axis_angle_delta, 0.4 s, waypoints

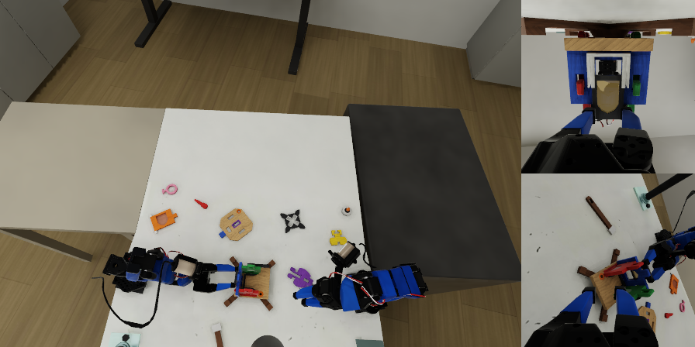R -38 -125 150, -17 73 -66, 39 67 63, 24. L 1 45 89, -3 -100 1, 100 -3 -1, 30. Camera -90 -19 824, 47 2 -88, 8 -100 2

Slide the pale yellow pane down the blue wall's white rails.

right gripper: 2.4
left position: 0.0 0.1 -1.0; gripper: 0.0
